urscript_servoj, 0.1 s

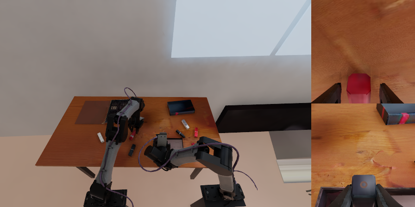R joints 67 114 55 6 61 47, 295 -1 80, 92 -7 -39, -7 -100 3, 20. L joints -19 149 129 -90 -2 5, 392 182 22, -32 14 -94, -41 -91 0, 36. Camera -116 54 884, 66 -3 -75, -5 -100 0
servoj([1.1610, 1.9870, 0.9618, 0.1121, 1.0582, 0.8156]) # right
rq_move(198) # right
servoj([-0.3285, 2.5958, 2.2473, -1.5752, -0.0295, 0.0849]) # left
rq_move(152) # left

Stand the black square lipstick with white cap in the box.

servoj([1.1499, 2.0123, 0.9549, 0.1574, 1.0162, 0.8090]) # right
rq_move(255) # right
rq_move(151) # left
